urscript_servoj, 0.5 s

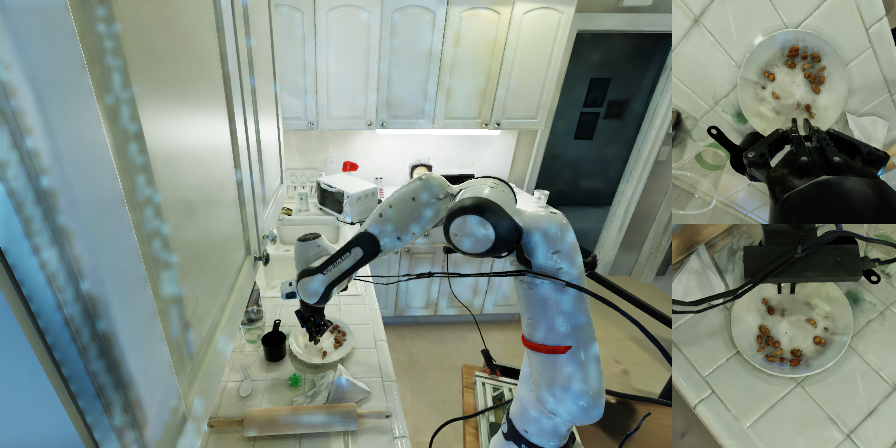R joints -12 21 -2 -117 4 136 -87, 571 -140 62, -2 4 -100, -94 35 3, 18. Camera 286 568 792, 27 -87 -41, -96 -29 0
servoj([-0.2087, 0.3693, -0.0391, -2.0366, 0.0777, 2.3703, -1.5221])
rq_move(204)

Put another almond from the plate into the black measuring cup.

servoj([-0.2744, 0.3410, 0.0018, -2.1329, 0.0445, 2.4366, -1.8794])
rq_move(202)
